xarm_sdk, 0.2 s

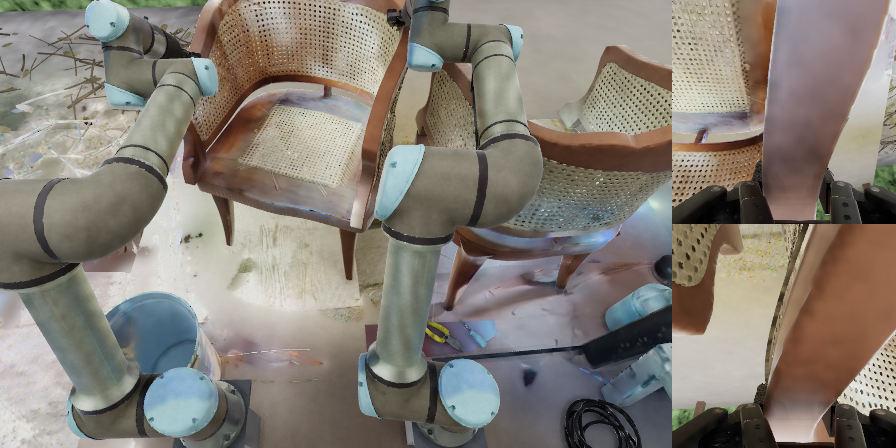R 887 -241 433, 73 1 -68, 2 100 4, 45. L 812 341 388, 66 -19 -73, 30 95 3, 43. Camera -138 -31 992, 56 0 -83, -2 -100 -2
right.set_servo_cartesian([887.0, -241.1, 433.1, 176.5, 46.9, 176.3])
right.set_gripper_position(433)
left.set_servo_cartesian([812.5, 341.1, 387.6, 177.6, 43.3, 160.9])
left.set_gripper_position(414)

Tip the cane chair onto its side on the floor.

right.set_servo_cartesian([882.4, -228.7, 432.1, 178.2, 47.6, 177.1])
right.set_gripper_position(46)
left.set_servo_cartesian([810.9, 352.0, 377.6, 178.5, 43.8, 161.1])
left.set_gripper_position(24)
